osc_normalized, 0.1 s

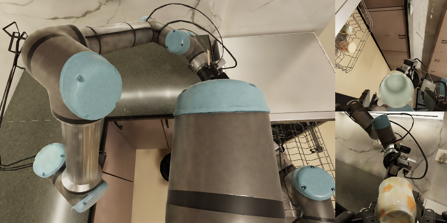R 364 -278 1032, 71 70 -12, 70 -67 25, 61. L 409 -226 1050, -60 -74 -30, -12 -29 95, 88. Camera 33 -155 1662, 40 21 -89, 33 -94 -7

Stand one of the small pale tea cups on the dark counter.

[0.000, 0.000, 0.000, 0.000, 0.000, 0.000, 0.53, -0.019, -0.016, -0.010, 0.001, 0.002, -0.007, -1.00]
